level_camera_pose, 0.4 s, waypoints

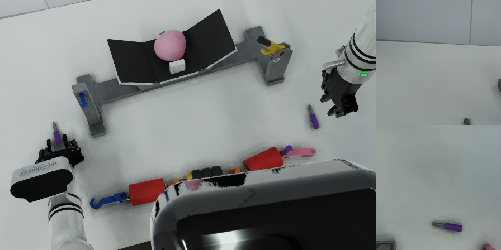R 262 791 356, 0 100 0, 33 0 -95, 22. L -263 904 318, -28 51 82, 95 0 33, 26. Camera 922, 0 93 37, 100 0 0
R565698339500600500533500405022 L434726330472551582595500533026

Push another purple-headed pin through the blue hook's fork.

R565698339500600500533500405023 L433727331472551582595500533023
